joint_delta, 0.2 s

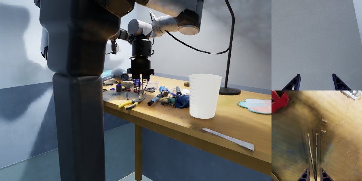R joints -74 -41 80 -118 -76 88 -30, 205 -102 18, -12 -8 -99, 57 -82 0, 15. L joints -3 12 -8 -139 -23 53 -102, 479 252 269, 97 18 -14, -13 95 28, 42. Camera -521 -820 277, 68 70 -24, 72 -70 0

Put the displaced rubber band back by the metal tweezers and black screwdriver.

R492495491489488507505506 L500500500500500500500501
